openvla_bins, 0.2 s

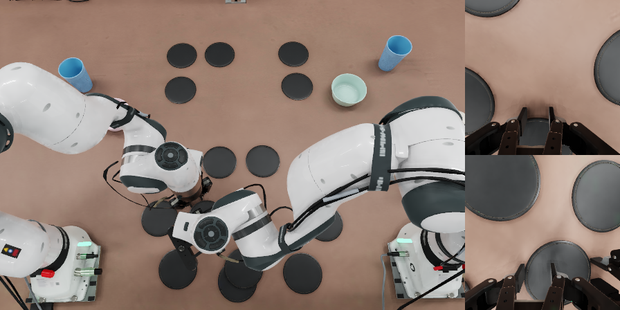R -75 230 1002, -10 20 97, -52 -84 12, 42. L -118 143 1041, 5 39 92, 83 -52 18, 36. Camera 1032, -2 -36 -93

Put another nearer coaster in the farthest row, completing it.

127 120 112 138 126 126 121 128 128 128 128 128 127 103
